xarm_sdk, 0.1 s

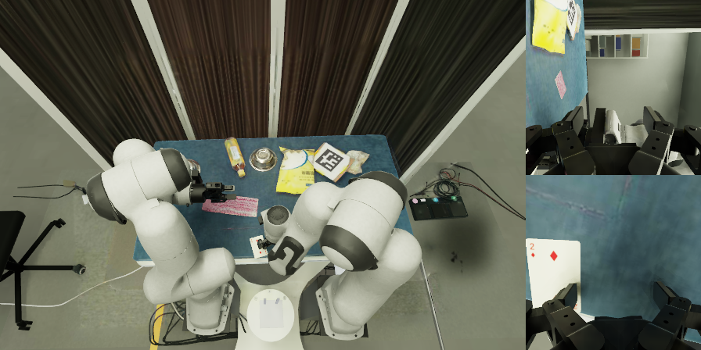R 188 1 12, 0 -1 -100, 37 -93 1, 85. L 332 173 188, 5 -100 0, 0 0 100, 68. Camera -133 39 1189, 48 2 -88, 3 -100 0
right.set_servo_cartesian([188.0, 1.5, 12.3, 179.6, 0.3, 21.5])
right.set_gripper_position(850)
left.set_servo_cartesian([332.5, 173.0, 188.0, 90.2, -0.1, 2.9])
left.set_gripper_position(679)

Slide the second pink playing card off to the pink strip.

right.set_servo_cartesian([193.4, 6.8, 4.6, 179.5, -0.2, 22.6])
left.set_servo_cartesian([332.2, 173.0, 188.1, 90.2, -0.1, 2.9])
left.set_gripper_position(681)
